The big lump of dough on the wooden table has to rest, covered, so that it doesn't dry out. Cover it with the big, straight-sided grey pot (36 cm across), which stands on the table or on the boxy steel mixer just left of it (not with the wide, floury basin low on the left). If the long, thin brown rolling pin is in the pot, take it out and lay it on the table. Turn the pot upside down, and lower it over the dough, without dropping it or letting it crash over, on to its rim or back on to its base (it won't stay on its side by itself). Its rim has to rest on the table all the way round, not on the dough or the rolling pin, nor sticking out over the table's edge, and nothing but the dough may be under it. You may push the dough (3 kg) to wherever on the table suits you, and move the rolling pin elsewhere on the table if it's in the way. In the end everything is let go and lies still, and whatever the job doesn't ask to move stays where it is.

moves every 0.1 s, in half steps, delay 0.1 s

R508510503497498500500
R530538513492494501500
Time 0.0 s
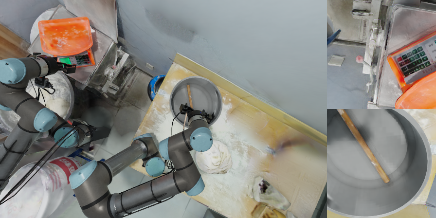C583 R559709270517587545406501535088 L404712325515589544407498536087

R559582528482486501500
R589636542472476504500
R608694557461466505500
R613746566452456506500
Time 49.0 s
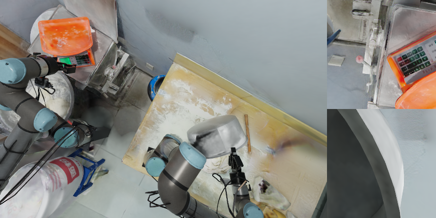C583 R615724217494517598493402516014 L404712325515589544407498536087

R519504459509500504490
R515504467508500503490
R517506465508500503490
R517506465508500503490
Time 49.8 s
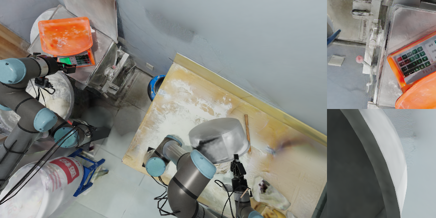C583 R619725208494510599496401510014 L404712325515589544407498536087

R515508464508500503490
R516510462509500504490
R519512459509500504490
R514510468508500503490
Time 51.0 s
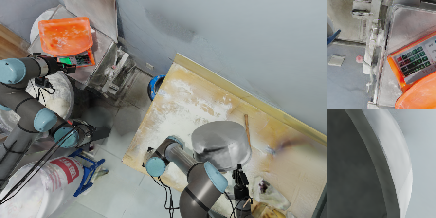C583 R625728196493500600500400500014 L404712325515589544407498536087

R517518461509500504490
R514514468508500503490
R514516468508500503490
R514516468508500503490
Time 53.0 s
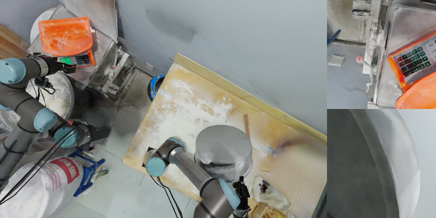C583 R633739176494483598508402483015 L404712325515589544407498536087

R511538476511500506490
R509532479509500504490
R507534480509500504490
R507536480509500504490
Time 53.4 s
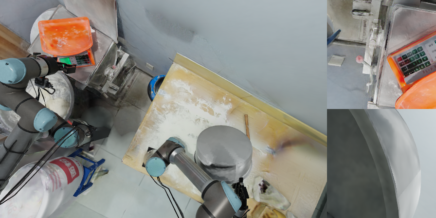C583 R635743173495479598510403480015 L404712325515589544407498536087

R507540480510500503490
R509542479512500504490
R507536485509498504490
R507538488509498504490
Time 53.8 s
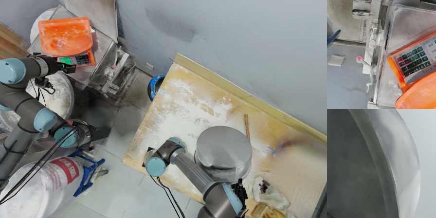C583 R636747171495475597511404475015 L404712325515589544407498536087

R507538488508498503490
R506540489508500503490
R506540489508500503490
R506538489508500503490
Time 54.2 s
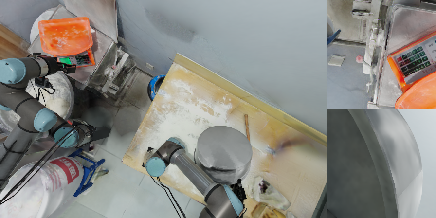C583 R636751169495471596513405472015 L404712325515589544407498536087

R504532491506500502490
R503528492506500502490
R502526494506500502490
R502526494
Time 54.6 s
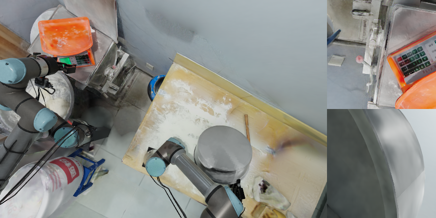C583 R637755168496468595514406469015 L404712325515589544407498536087

R502526494506498502490
R501524496
R501522496
R502520497504500501490
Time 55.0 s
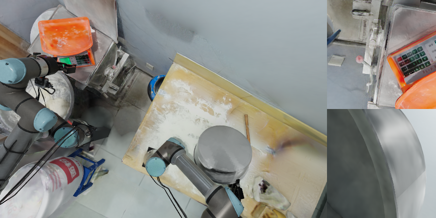C583 R637757167496466594515407467016 L404712325515589544407498536087

R501520498
R501518498
R501516498503500502490
R501516498
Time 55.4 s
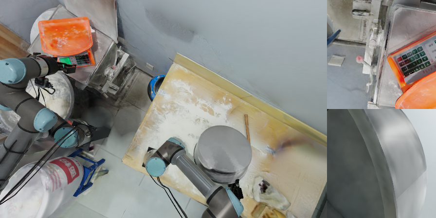C583 R638759166496464593515407465016 L404712325515589544407498536087

R501514498
R501512498
R500510500
R500510500
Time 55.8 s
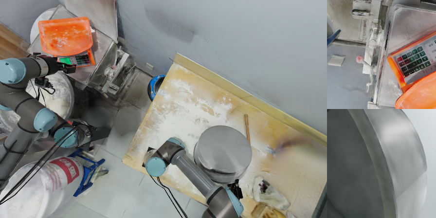C583 R638761166497463593516408464016 L404712325515589544407498536087

R500510500502498501490
R500512500
R500512500
R500512500
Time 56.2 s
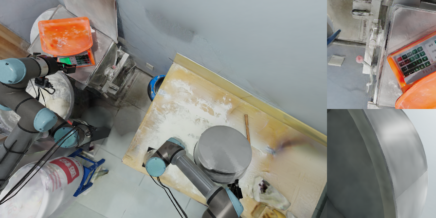C583 R638761166497463593516408464016 L404712325515589544407498536087

R500512500503500500490
R499512502
R500512503
R500510503
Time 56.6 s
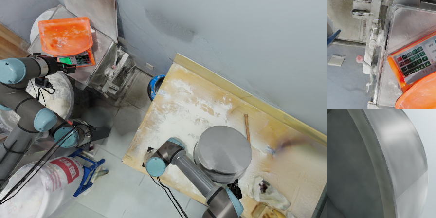C583 R638762165497462593517408463016 L404712325515589544407498536087

R500508503
R500506503
R500506503
R500504503
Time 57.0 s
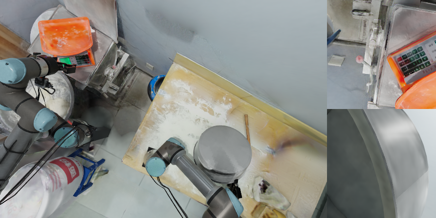C583 R638763165497462592516409463016 L404712325515589544407498536087

hold
hold
hold
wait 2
R501492496500500500540
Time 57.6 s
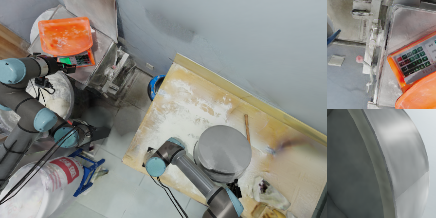C583 R638763166496462592516409463016 L404712325515589544407498536087

R500484493500500500540
R502476491498500499540
R500468490498502499540
R497462490498502499540
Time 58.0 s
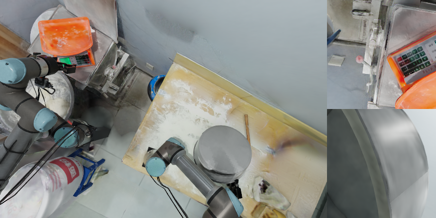C583 R638763165496462592516409463032 L404712325515589544407498536087

R496460492497504498540
R494458495497504498535
R493456500497506498532
R490466500497506498524
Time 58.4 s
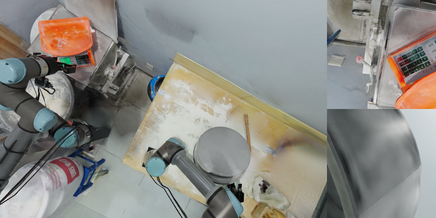C583 R638759165497463593515408464070 L404712325515589544407498536087

R486476499497506498512
R485496496494506495500
R486514492488506493500
R489518492488506493500
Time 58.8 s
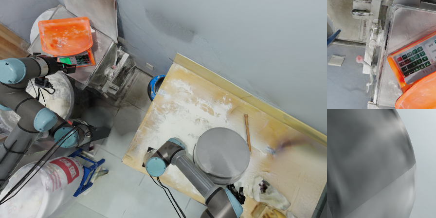C583 R637756165499465594513407465088 L404712325515589544407498536087

R489528492483506492500
R487532490480506493500
R490526493484504495500
R489530492482504494500
